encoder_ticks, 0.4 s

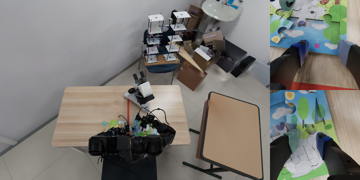R joints 32 39 -67 73 31 27 -29, 265 -115 25, 13 30 -94, 94 -34 3, 23. L joints -22 -18 69 49 -1 -24 -27, 191 -52 16, 11 -88 -47, -99 -12 0, 41. Camera -155 -47 1329, 51 -1 -86, 0 -100 1
2412,2492,1282,2878,2401,2353,1723,23,1799,1839,2829,2610,2037,1775,1745,41

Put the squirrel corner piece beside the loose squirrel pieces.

2406,2489,1282,2876,2403,2364,1735,22,1803,1828,2840,2599,2051,1777,1779,40
